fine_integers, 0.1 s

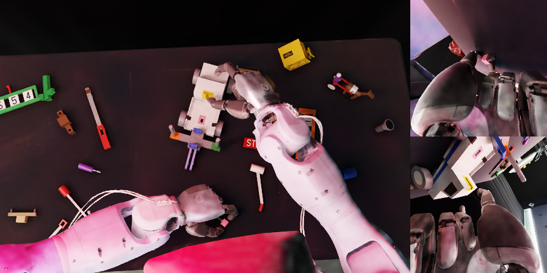R 528 -39 117, 34 63 -70, -92 38 -10, 55, tips -58 -56 201, -54 -122 203, -28 -75 101, -8 -76 93, 11 -84 84. L 203 -22 9, -38 -40 -84, 72 -69 0, 25, tips -47 78 195, -46 112 194, -28 79 96, -7 80 91, 12 87 82. Camera 240 24 946, 20 -2 -98, -11 -99 0
52773,-3934,11668,-13759,19594,4502,5471,-5779,-5642,20120,-5411,-12230,20255,-2824,-7465,10094,-831,-7572,9257,1128,-8387,8371,20335,-2241,932,25858,11025,-7671,2481,-4723,7840,19458,-4602,11234,19375,-2770,7884,9649,-688,8019,9075,1243,8669,8216

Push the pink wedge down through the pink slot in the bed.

52766,-3921,11673,-13750,19595,4494,5679,-5770,-5670,20119,-5394,-12190,20251,-2824,-7465,10094,-831,-7572,9257,1128,-8387,8371,20337,-2241,919,25793,10975,-7692,0,-4445,8392,19218,-4382,10601,19127,-2776,7893,9638,-685,8015,9079,1243,8669,8216
